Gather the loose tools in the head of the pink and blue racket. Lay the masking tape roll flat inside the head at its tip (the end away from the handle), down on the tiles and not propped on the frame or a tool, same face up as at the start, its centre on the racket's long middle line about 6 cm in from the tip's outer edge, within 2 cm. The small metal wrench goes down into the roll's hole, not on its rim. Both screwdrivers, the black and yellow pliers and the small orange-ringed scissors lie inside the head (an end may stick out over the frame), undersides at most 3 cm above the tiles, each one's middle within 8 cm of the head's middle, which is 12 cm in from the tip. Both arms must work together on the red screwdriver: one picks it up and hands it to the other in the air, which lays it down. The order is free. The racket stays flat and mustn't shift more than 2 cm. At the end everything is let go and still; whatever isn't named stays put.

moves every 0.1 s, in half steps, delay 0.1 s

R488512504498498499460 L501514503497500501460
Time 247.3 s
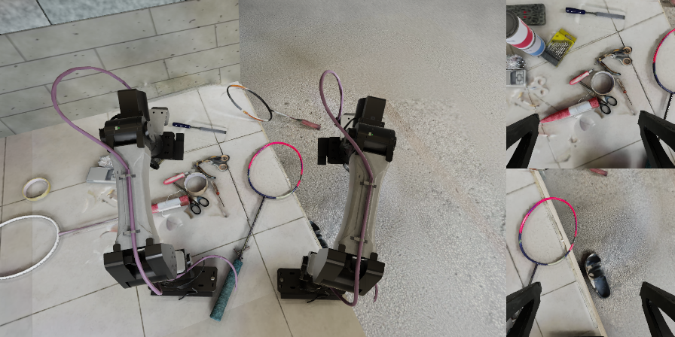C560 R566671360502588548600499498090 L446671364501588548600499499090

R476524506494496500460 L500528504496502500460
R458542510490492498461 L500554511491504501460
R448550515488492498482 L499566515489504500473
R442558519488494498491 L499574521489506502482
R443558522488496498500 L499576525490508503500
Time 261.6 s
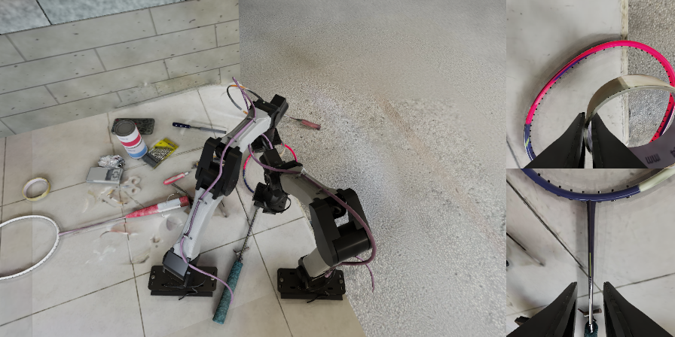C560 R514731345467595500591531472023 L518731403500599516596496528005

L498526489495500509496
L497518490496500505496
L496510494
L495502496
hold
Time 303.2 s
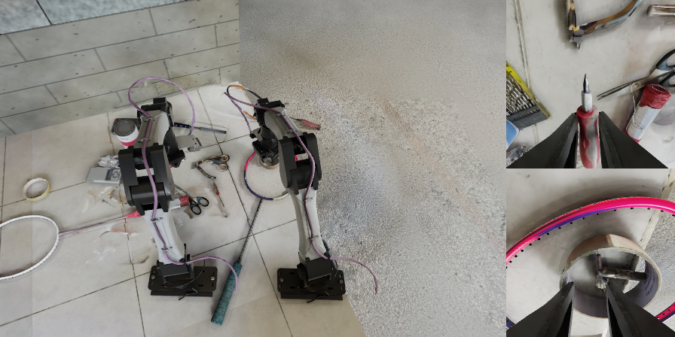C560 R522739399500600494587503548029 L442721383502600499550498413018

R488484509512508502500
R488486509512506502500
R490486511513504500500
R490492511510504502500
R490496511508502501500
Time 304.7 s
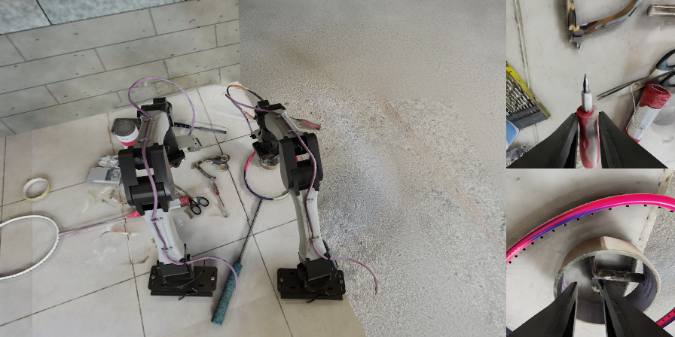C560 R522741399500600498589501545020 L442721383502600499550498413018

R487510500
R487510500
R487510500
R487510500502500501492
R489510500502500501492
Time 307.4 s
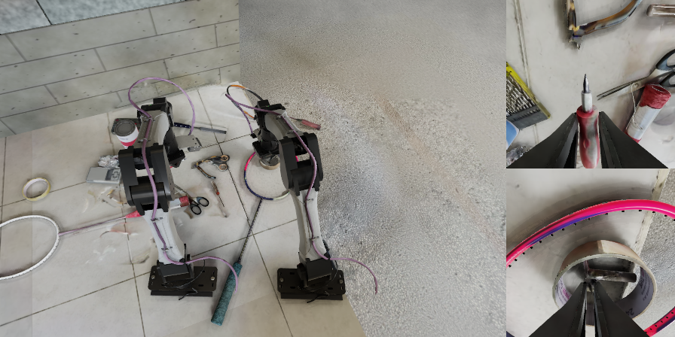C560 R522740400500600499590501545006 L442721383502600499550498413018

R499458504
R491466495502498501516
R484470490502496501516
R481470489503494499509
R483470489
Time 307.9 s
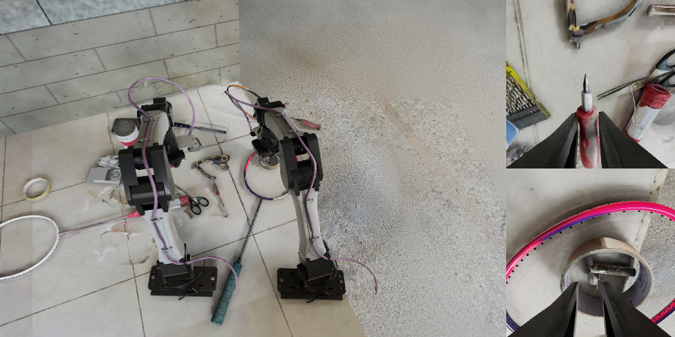C560 R521738400499600498589502546022 L442721383502600499550498413018

R484470490
R487470489503496499500
R487468489
R483466487504496500500
R484464490504496500500
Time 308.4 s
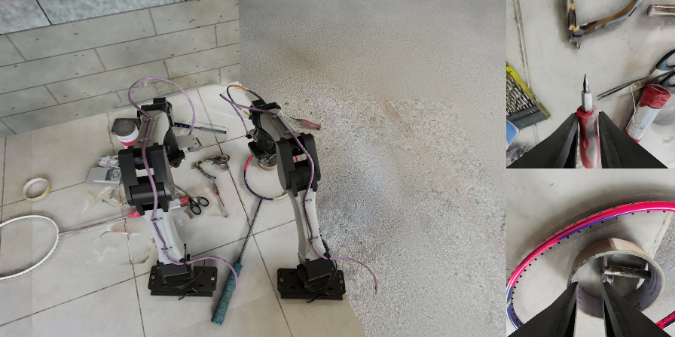C560 R518739398499600497588502548022 L442721383502600499550498413018

R489462494506498500500
R493458502508498501500
R497458503508500501500
R496456505508500501500
R496456505508500501500
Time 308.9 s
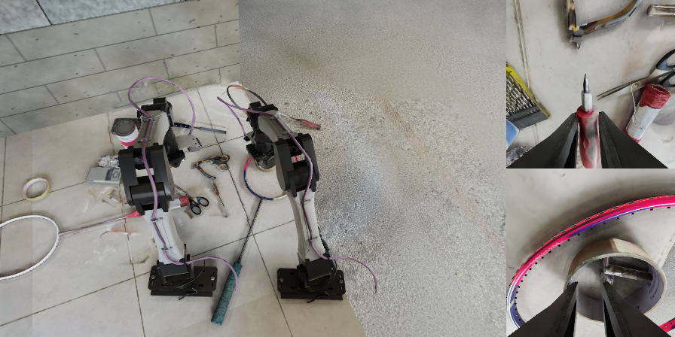C560 R517740396500600496587502549022 L442721383502600499550498413018

R497460503508500501500
R499470504506500500500
R502486501
R504500500
R504506500
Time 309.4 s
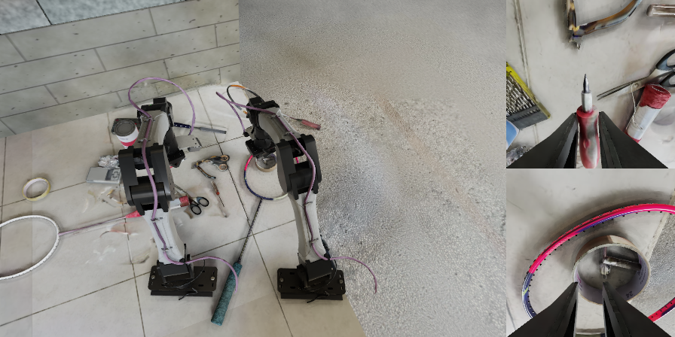C560 R516734397498600500587501550022 L442721383502600499550498413018

R502506501
R502506501
R501506503
R501506503
R501506503
R502506501
R502506501
R500504500
R501480503
R503456503
R503458503
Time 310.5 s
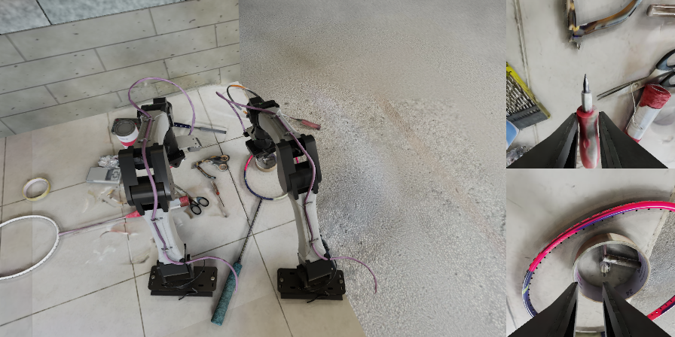C560 R516732397499600500587501549022 L442721383502600499550498413018

R503476497
R507496488494500498500
R506500489
R498500489
R492500486
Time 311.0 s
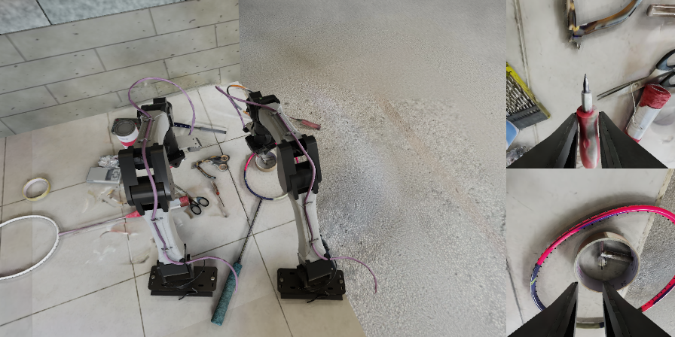C560 R516728397499600500587501549022 L442721383502600499550498413018

R489500483
R486500480
R484498479
R485492484
R489488490
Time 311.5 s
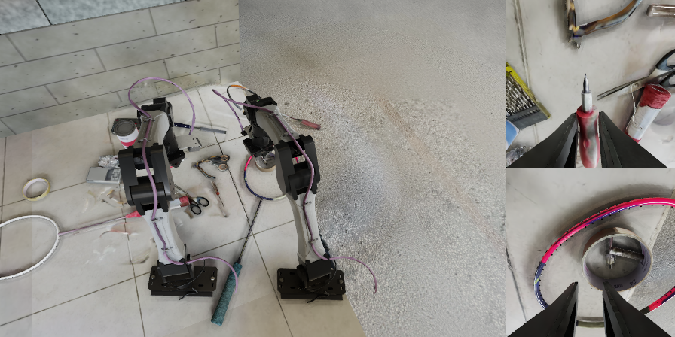C560 R514730395500600497587502549022 L442721383502600499550498413018

R491484495
R494480500506500502500
R495478502508500503500
R495478502508500503500
R495478502508500503500
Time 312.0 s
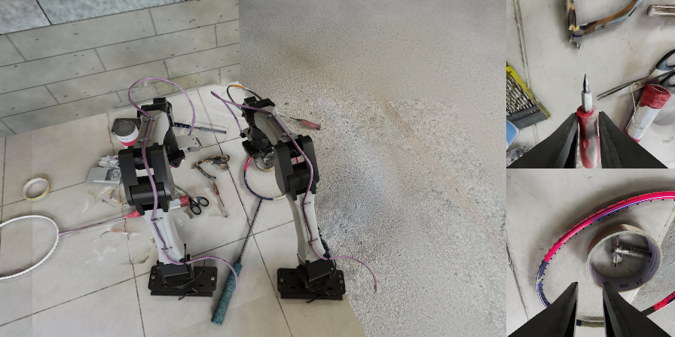C560 R514731394500600496587502549022 L442721383502600499550498413018

R495482502506500502500
R497490501
hold
R500504500
R501504498
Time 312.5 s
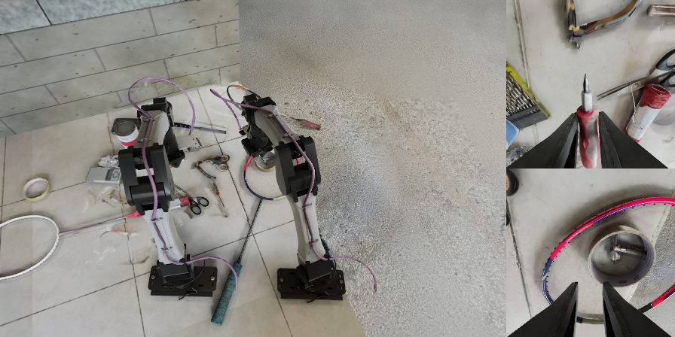C560 R513728394499600499587501549022 L442721383502600499550498413018

R501504498
R500504500
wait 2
R502518501
R502534501
R502548501
R501552503
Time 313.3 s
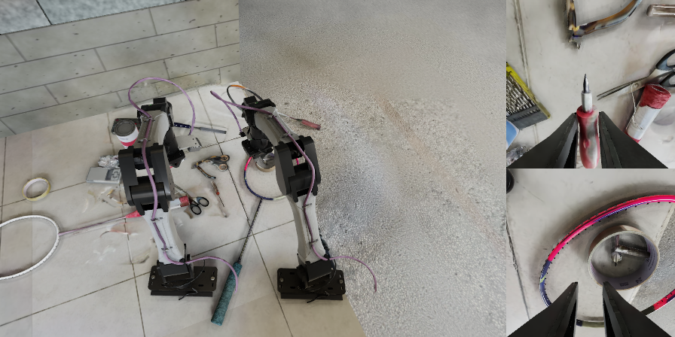C560 R513731393499600499587501549022 L442721383502600499550498413018

R498550506
R498552506
R500546506
R500544504
R501536503
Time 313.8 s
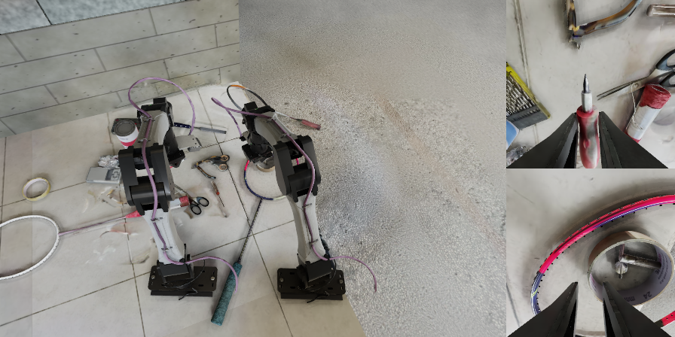C560 R513736394499600501587501549022 L442721383502600499550498413018

R503534499
R504532495494500498500
R505532493494500498500
R503532492492500497500
R504526495494500498500
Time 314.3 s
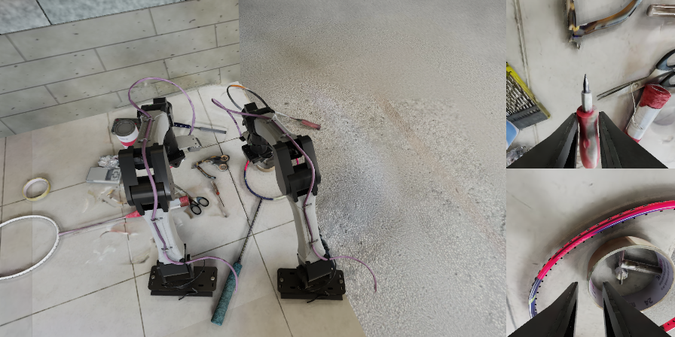C560 R513738394498600501587501549022 L442721383502600499550498413018

R503518497
R502504501
R499498502500500500479
R500496500500500500479
R500496500500500500493
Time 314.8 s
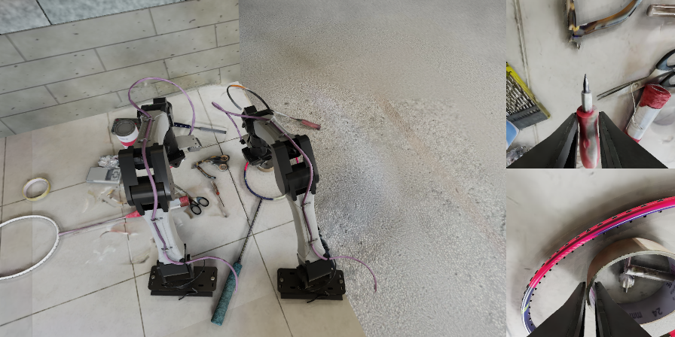C560 R513740394499600499587501549006 L442721383502600499550498413018

hold
hold
hold
hold
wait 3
R506498507
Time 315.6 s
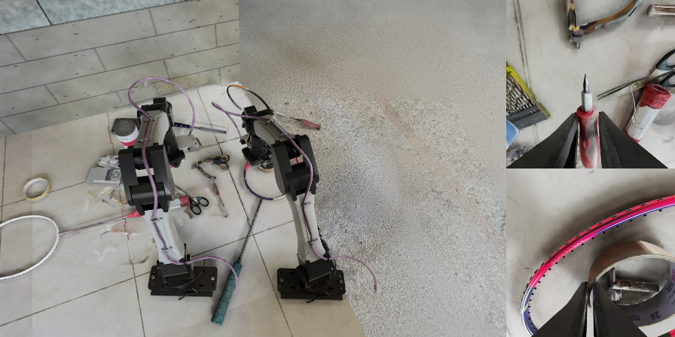C560 R513740393499600499587501549005 L442721383502600499550498413018

R512496513
R517498519
R524500522
R520504516
R519506511
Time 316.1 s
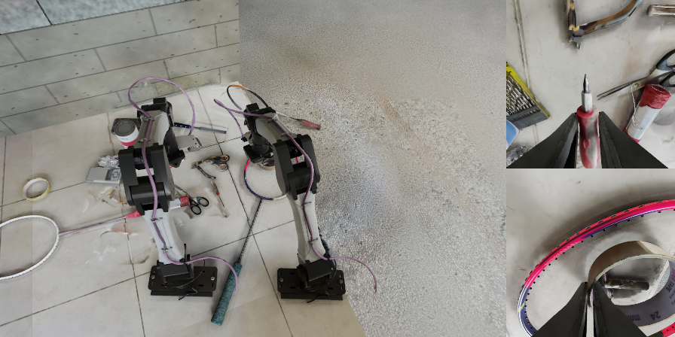C560 R515739396499600500588501548005 L442721383502600499550498413018

R515506512
R517504513
R513506511
R516506510
R515504512
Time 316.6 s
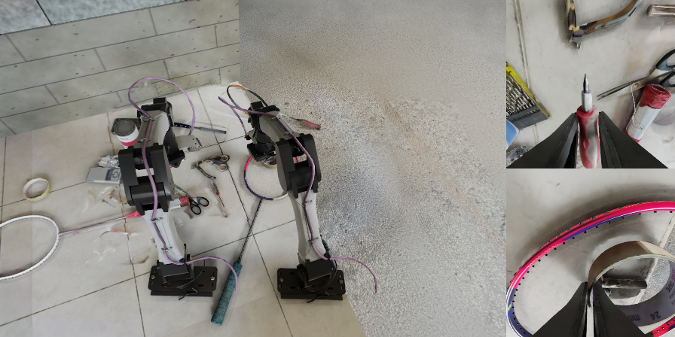C560 R518739398499600500588501548005 L442721383502600499550498413018

R515504512
R513504511
R509506505
R504506501
R504506501
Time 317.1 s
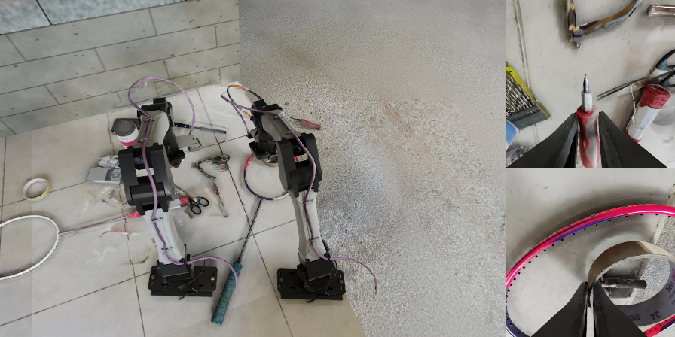C560 R519739399499600500588501548005 L442721383502600499550498413018

R504506501
R504506501
R504506501
R501504503
hold
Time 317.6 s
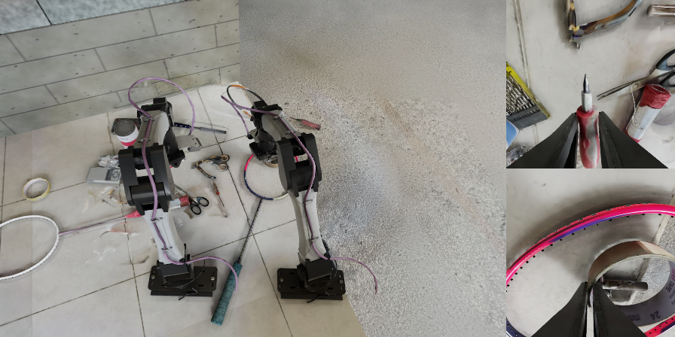C560 R520740399499600499587501549005 L442721383502600499550498413018

hold
hold
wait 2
R500500500500500500514
R500500500500500500505
hold
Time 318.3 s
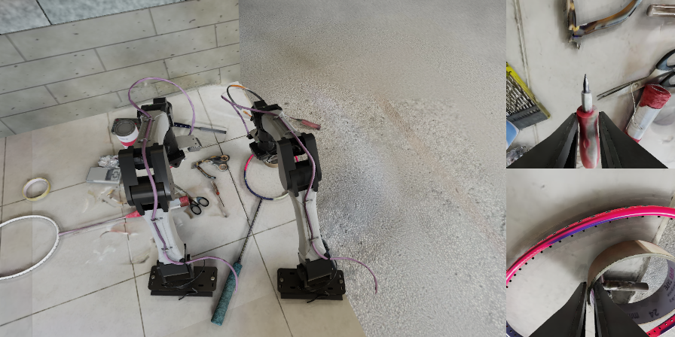C560 R520740399499600499587501549010 L442721383502600499550498413018

hold
hold
hold
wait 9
R500498500500500500510 L516500504496494494490
R500496500500500500510 L532500505493486489490
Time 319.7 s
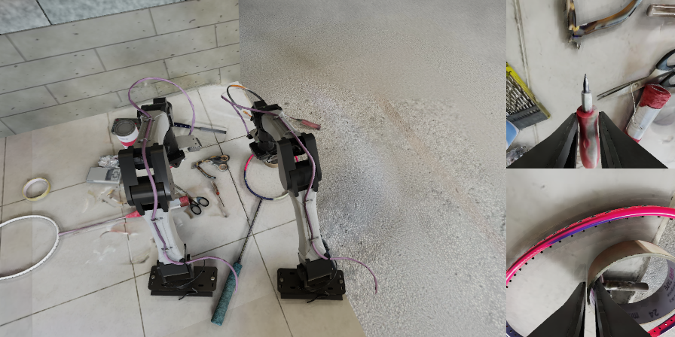C560 R520740399499600499587501549010 L442721383502600499550498413018

R500492500500500500506 L556500510489474479490
R500488500 L578498514485466471490
R500458500 L586496515484462469490
R500432500 L586496510482460468490
R501428498 L570494502482464472490
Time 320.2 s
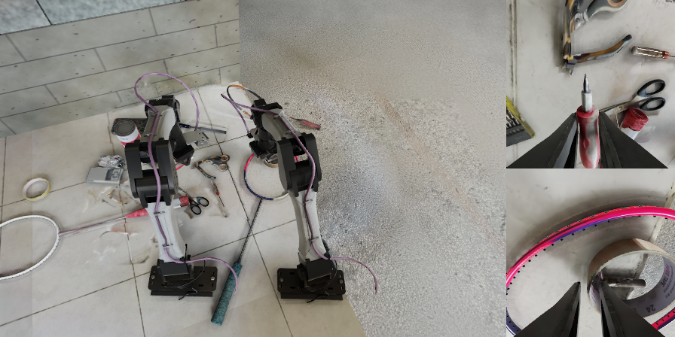C560 R519737400499600499587501549017 L452723386514599493561486422018

R502418494 L569492504482464472490
R505410487 L573492505483462470490
R505418487 L564492506486470476490
R506438485 L572494507482466472490
R508462479494500500500 L579492512481464470490
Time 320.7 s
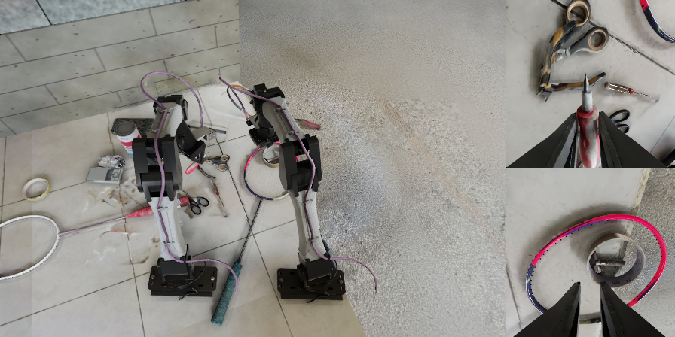C560 R519723402499600501587501549017 L464723387531594489572469439018

R506474483 L591492514481458465490
R503478491 L597492514480456463490
R499484487497504509531 L598490517480454461490
R495482483498510518531 L599492521480454461490
R492480476495516530516 L597496521478454460490
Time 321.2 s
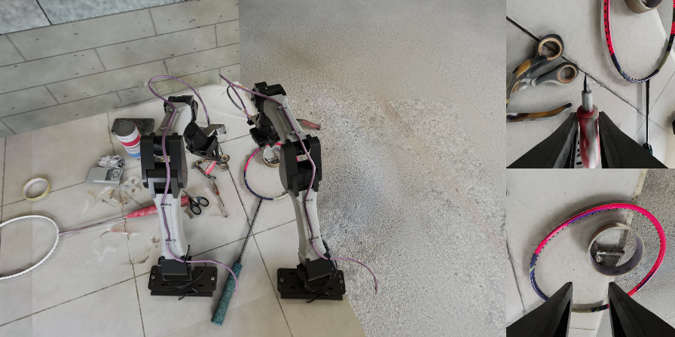C560 R520721399497600497588504548048 L479722389551585489577449461018

R488474468494522540500 L598500519477454459490
R479462471497526548500 L598500519477454459490
R472454477500530551500 L598498523478452460490
R466454477500530553500 L588494526482458461490
R465458479500530553500 L580484527487462465490
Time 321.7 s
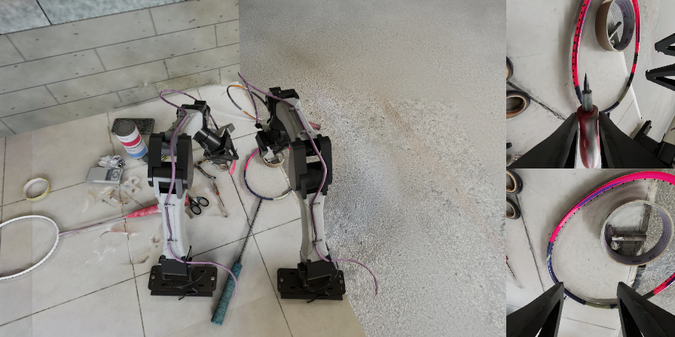C560 R520721392475596491590527534048 L496726390569572493572431491018

R466460477497530554500 L554474528497474473490
R465458479497530554500 L532470522501484481490
R465456481499528555500 L518466520507492486490
R465456481499528555500 L512468513508496490490
R464456482499528555500 L511470510508498490490
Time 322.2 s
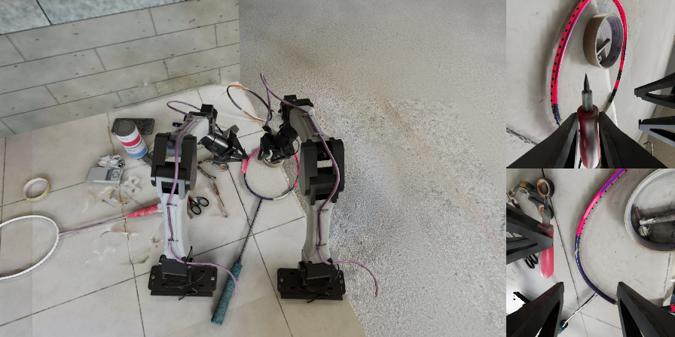C560 R518720386451587491585550516048 L501726392574567497567426503018

R465458485499530555500 L508470507507498492490
R462462488502528552500 L507472505507500494490
R459464489501526549500 L506480502506500496490
R449474498505516538500 L504490501
R443484505509510527500
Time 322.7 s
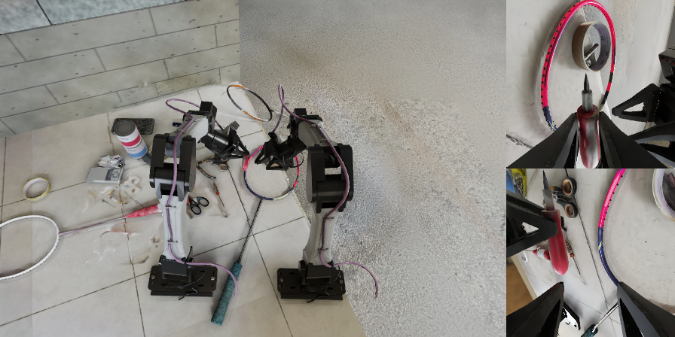C560 R514720381430571496571570498048 L502722393577564500564423501018

R452484508510506519500 L501504498
R453488506510502514500 L501504498
R457486508510502512500 L501504498
R460490504509502510500 L500504500
R464492500507500509500
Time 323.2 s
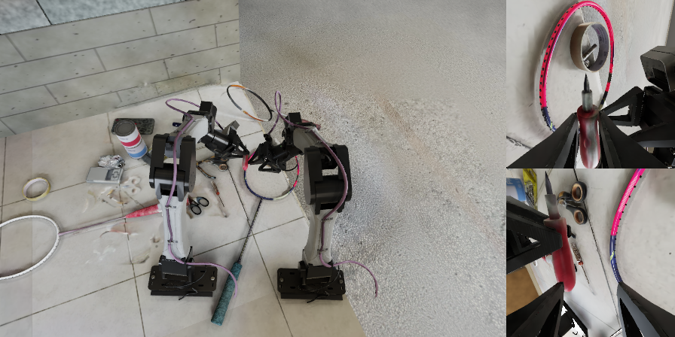C560 R508723382426567499567574496048 L503722393577564500564423501018

R472486500505500508500
R472488500505500508500
R469492497505498508500
R465496496505498508500
R463498497506498507500 L503500497
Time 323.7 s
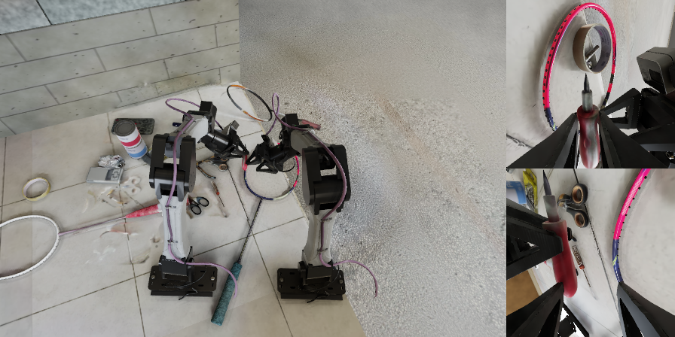C560 R506724382425567501566575495048 L502723394576565501565424500018

R461498496506496507500 L506498496
R466496494506496507500 L508496495498502495490
R471496492504496506500 L510496495496502494490
R477496492502498505500 L510496495496500494490
R478496490502496505500 L510494497496500494490
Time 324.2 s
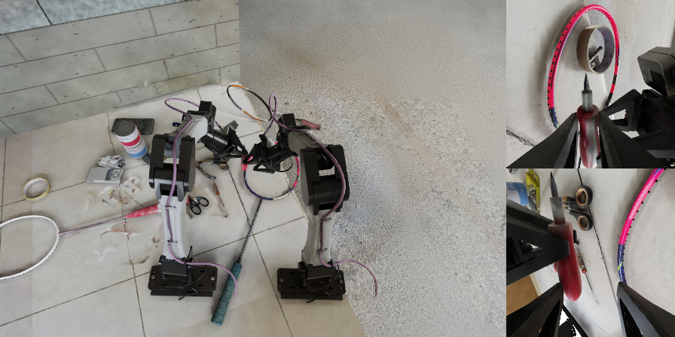C560 R504724383425566502566575496048 L501723394575566502566425500018

R478496490504496506500 L510494497498500495490
R478496490504496506500 L510494497498500495490
R480496491502496505500 L510494497498500495490
R482494491 L508492496
R486496493 L504494500
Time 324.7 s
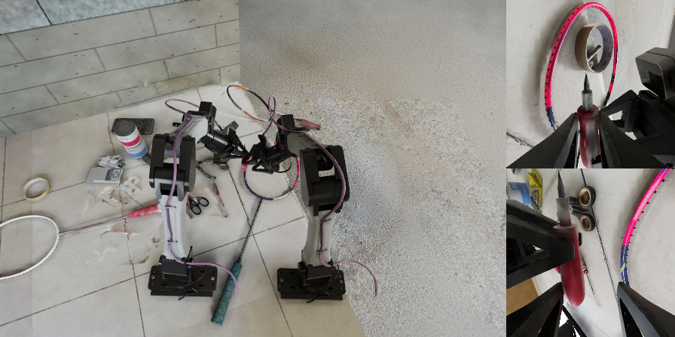C560 R501724381424565501565576499048 L505721392579561499561421502018

R506494502 L482510508505498508490
R513492511 L475514510504498512490
R513492511 L478514509504498512490
R511494510 L480514508504498512490
R506496507 L482512508506498513490
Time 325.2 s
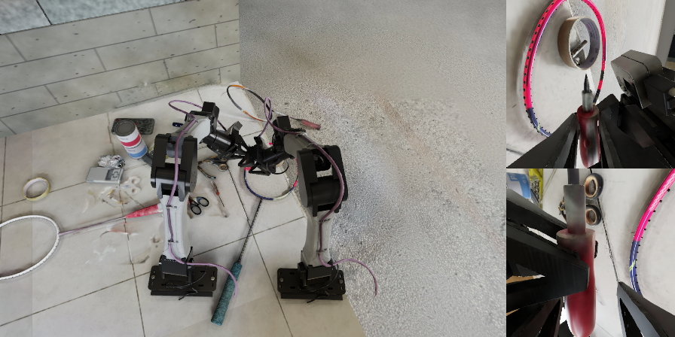C560 R500724381423564500564577498048 L505721392580560498560420502018

R500496504 L484510509505500510490
R499496504 L487508506504500506490
R499496504 L492502504
R499496502 L499500504
hold
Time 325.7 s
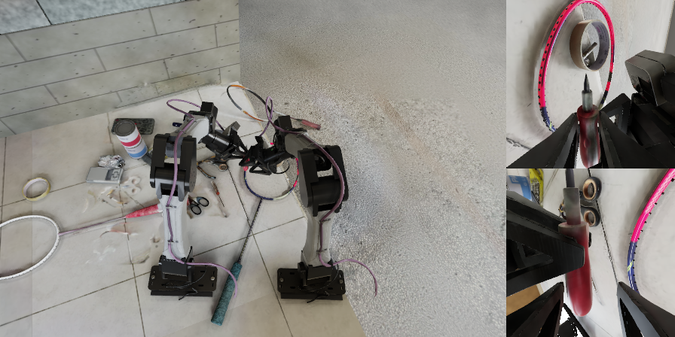C560 R501724381423564501564577498048 L503723393577564499564423501018

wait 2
R496494500
R491490501
R492490499
R496492499
R498496495
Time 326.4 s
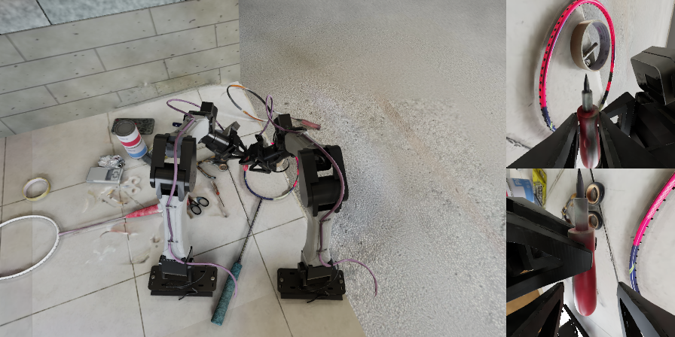C560 R501723382423564501564577498048 L503723393577564500564423501018

R498496495
R498496495500500500460
R498496495500500500460
R498496495500500500472
R501502496499500497485
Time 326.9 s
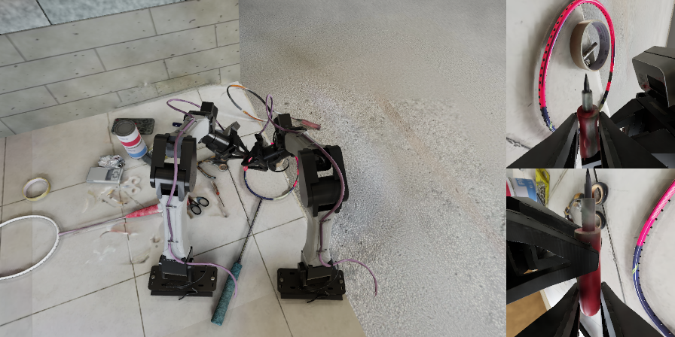C560 R500722382422563501563578499016 L503723393577564499564423501018

R501502496499500497485
R501502496499500497485
R501502496
R501502496
R501502498 L499500502500500500525
R501504498 L499500502499500502525
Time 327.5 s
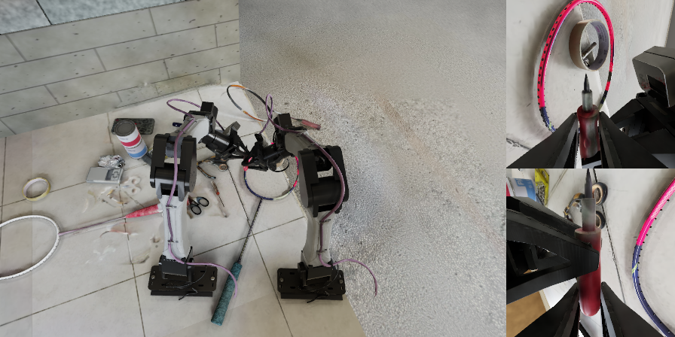C560 R500722382423564502564577499016 L503723393577564499564423500019

L500500500499500502521
L499504497
L497506497
L497506497
L486496497
L473484499
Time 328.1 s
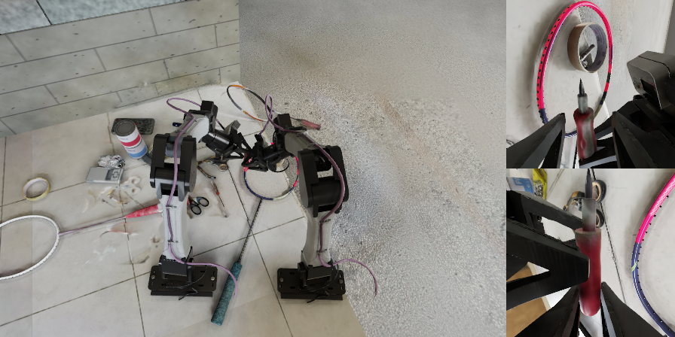C560 R500722382423564501564577498016 L503722393577564500564423500041

L451466499
L435454502
L429460495500496506488
L434472488497494509488
R503508503500504489490 L445490482492486523493
